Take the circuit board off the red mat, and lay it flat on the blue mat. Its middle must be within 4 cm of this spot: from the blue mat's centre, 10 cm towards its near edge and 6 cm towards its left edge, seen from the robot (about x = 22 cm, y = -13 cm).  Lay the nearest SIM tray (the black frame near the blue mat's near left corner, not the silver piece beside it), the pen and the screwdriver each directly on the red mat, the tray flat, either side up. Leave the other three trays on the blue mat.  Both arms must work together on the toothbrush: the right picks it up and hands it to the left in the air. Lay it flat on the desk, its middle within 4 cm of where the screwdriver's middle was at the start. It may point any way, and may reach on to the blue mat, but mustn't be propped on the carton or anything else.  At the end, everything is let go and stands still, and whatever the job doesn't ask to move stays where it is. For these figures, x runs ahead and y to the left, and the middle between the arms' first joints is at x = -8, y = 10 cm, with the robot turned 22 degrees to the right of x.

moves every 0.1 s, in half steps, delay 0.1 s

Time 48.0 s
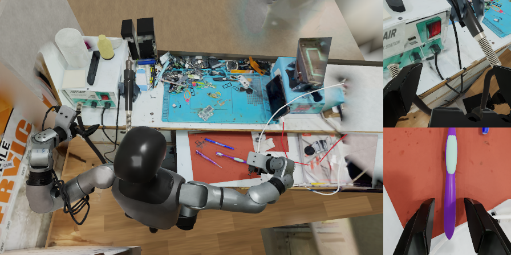C570 R563754300457588521530492595032e552698263 L414705331546559566583499444082e394691262

R501504498499500502475
R501504498497500501475
R501502503500502500486
hold
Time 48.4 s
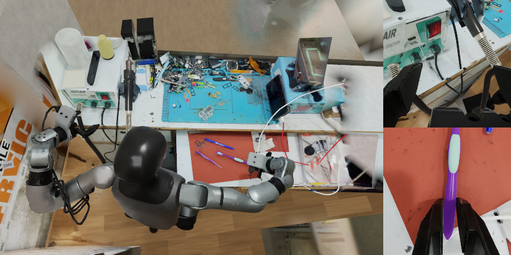C570 R563754300456588519529494595012e552699263 L414705331546559566583499444082e394691262

hold
hold
hold
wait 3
R492478507503498499490 L517502502506506497460
